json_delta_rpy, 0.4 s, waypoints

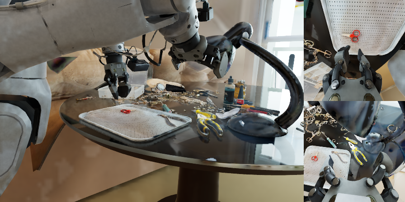R 350 -339 161, 77 23 -59, 28 -96 -2, 121. L 271 -52 58, 5 -17 -98, -98 -19 -2, 20. Camera -97 -686 198, 62 76 -21, 78 -63 1

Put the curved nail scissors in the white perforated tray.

{"left": {"position": {"x": -2.6, "y": 81.6, "z": -0.5}, "rotation": {"roll": 4.7, "pitch": -2.6, "yaw": -24.4}, "grip": 0.14}}
